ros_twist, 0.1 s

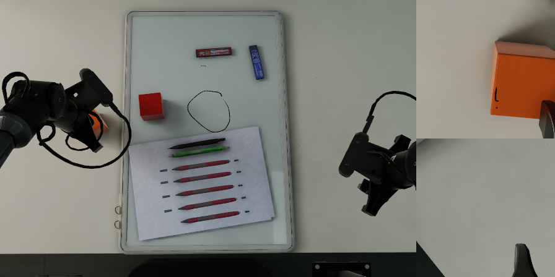R 217 -352 125, 0 -1 -100, 85 -53 1, 39. L 358 234 76, 2 0 -100, -78 -62 -1, 4. Camera 164 -17 865, 19 -2 -98, -4 -100 1

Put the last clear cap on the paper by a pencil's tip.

right_twist: {linear: {x: 0.000, y: 0.000, z: 0.000}, angular: {x: 0.00, y: 0.00, z: 0.00}}
right_gripper: {position: 0.040}
left_twist: {linear: {x: -0.117, y: -0.092, z: -0.005}, angular: {x: -0.01, y: 0.01, z: -0.30}}
left_gripper: {position: 0.000}
